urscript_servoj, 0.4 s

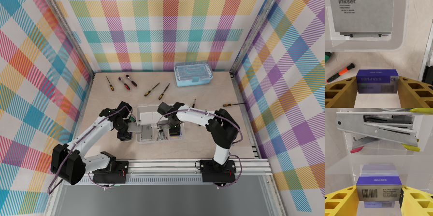R joints 51 104 71 -57 0 -45, 207 -58 60, 0 0 -100, 100 9 0, 50. L joints -26 67 49 -65 8 59, 167 199 109, 3 -18 -98, -100 -8 -1, 50. Camera -162 6 950, 51 0 -86, 0 -100 -1
servoj([0.8986, 1.8115, 1.2445, -1.0009, 0.0058, -0.7826]) # right
rq_move(119) # right
servoj([-0.4484, 1.1752, 0.8499, -1.1338, 0.1461, 1.0327]) # left
rq_move(119) # left

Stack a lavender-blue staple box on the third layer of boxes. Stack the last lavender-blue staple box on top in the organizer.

servoj([0.8981, 1.8126, 1.2475, -1.0074, 0.0113, -0.7744]) # right
rq_move(78) # right
rq_move(148) # left
